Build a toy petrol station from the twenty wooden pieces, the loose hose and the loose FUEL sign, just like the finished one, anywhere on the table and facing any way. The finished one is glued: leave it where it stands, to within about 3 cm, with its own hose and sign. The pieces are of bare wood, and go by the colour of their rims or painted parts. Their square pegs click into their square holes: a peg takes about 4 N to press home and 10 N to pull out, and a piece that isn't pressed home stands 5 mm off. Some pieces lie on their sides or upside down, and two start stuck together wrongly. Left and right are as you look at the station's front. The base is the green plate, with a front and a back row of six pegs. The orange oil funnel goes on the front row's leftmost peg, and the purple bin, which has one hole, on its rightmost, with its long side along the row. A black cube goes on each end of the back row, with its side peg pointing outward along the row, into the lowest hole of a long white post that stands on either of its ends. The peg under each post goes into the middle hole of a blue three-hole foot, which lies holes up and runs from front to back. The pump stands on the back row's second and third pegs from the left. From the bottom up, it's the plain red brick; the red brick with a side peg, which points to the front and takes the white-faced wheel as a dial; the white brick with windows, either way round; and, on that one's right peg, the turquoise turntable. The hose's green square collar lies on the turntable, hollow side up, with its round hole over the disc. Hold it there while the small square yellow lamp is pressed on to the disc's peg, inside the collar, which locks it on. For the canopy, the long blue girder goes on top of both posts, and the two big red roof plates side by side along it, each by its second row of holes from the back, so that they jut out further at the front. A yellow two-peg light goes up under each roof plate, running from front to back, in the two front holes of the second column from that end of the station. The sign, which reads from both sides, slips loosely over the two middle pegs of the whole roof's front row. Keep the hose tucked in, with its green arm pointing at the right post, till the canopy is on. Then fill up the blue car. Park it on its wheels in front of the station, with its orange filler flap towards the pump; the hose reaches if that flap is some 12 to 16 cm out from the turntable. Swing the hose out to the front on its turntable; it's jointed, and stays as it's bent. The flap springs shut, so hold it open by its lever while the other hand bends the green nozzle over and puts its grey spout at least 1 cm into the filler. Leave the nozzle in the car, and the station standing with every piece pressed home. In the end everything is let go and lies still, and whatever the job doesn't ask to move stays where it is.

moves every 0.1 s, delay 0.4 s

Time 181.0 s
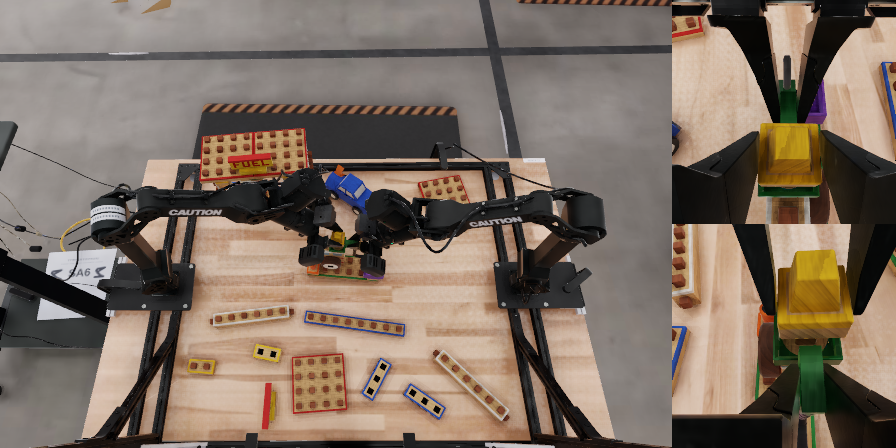C565 R507729346429570507509500600011 L501721347570571493491499400031

L500509499
L500507500
L500506500
L500506500
L500508500
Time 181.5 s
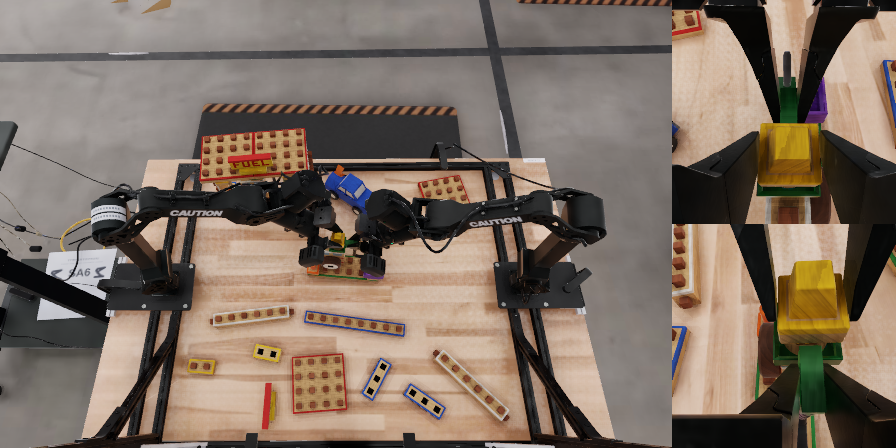C565 R507729346429570507509500600011 L501722347571570493491499400031

L499508500
L500506500
L500505500
L498507500499500502490
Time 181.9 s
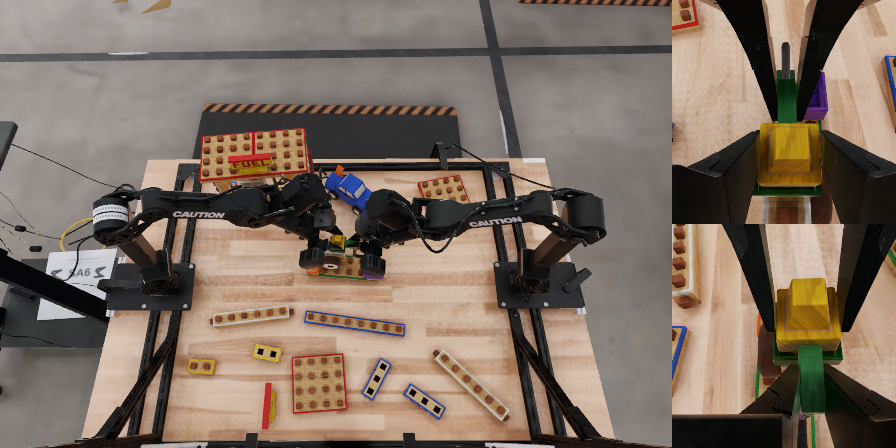C565 R507729346429570507509500600011 L501725346571570493491499400031

L498508500
L499507500
L498507500
L498507500500500502490
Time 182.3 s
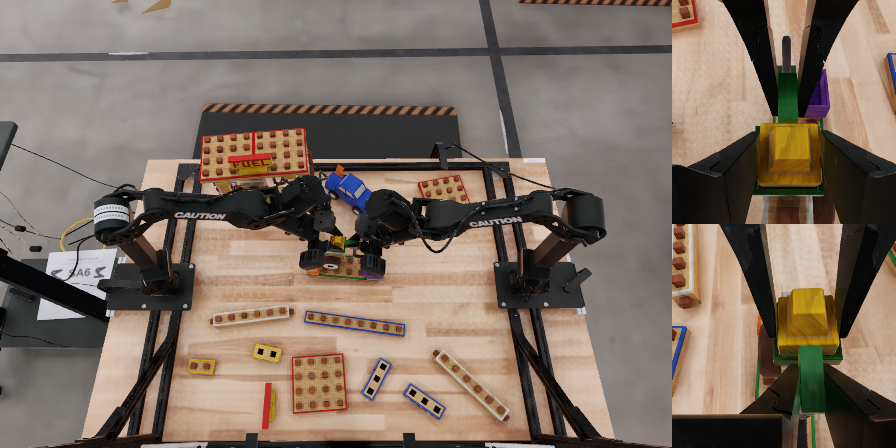C565 R507729346429570507509500600011 L501726346571570493491499400031

L497508500
L497507500
L498507500
L498507499
